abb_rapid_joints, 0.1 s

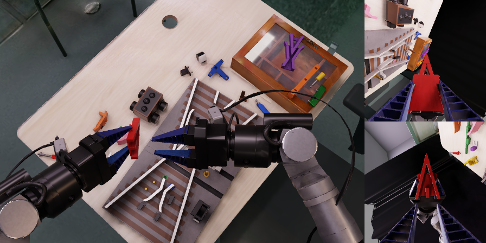R joints -2 -22 -9 -103 -101 63 -49, 395 -121 227, 58 80 -16, -46 16 -87, 38. L joints -34 18 -16 -82 84 56 42, 449 -77 205, 29 -90 -33, 47 -17 87, 47. Camera 169 -56 1024, 29 -16 -94, -48 -88 0
T_ROB_R: MoveAbsJ [-2.1,-21.8,-9.4,-102.9,-100.6,63.0,-49.5], vmax, fine, tool0;
T_ROB_R: g_MoveTo 38.0;
T_ROB_L: MoveAbsJ [-33.5,17.8,-15.7,-81.5,84.4,56.5,41.9], vmax, fine, tool0;
T_ROB_L: g_MoveTo 47.3;

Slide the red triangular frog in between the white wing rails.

T_ROB_R: MoveAbsJ [-1.9,-22.4,-9.1,-102.9,-100.9,62.7,-49.7], vmax, fine, tool0;
T_ROB_R: g_MoveTo 37.6;
T_ROB_L: MoveAbsJ [-33.4,18.2,-16.3,-81.4,85.6,55.5,42.1], vmax, fine, tool0;
T_ROB_L: g_MoveTo 3.6;
